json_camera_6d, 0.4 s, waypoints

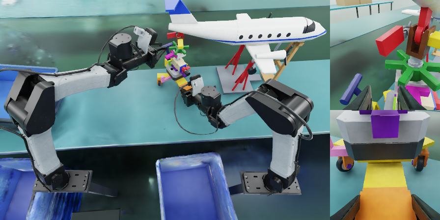R 99 -107 812, -47 -60 65, 87 -43 24, 50. L -15 -252 688, 75 -50 43, 65 65 -39, 28. Camera 714, -1 -49 -87
{"right": {"position": [0.099, -0.107, 0.812], "rotation": [-0.136, -0.681, -0.720, 0.872, -0.427, 0.239], "gripper": 0.050}, "left": {"position": [-0.015, -0.252, 0.688], "rotation": [0.084, -0.573, -0.816, 0.654, 0.649, -0.389], "gripper": 0.028}}

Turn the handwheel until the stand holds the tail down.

{"right": {"position": [0.099, -0.107, 0.812], "rotation": [-0.138, -0.680, -0.720, 0.868, -0.434, 0.243], "gripper": 0.038}, "left": {"position": [0.027, -0.240, 0.687], "rotation": [0.108, -0.534, -0.839, 0.422, 0.789, -0.448], "gripper": 0.014}}
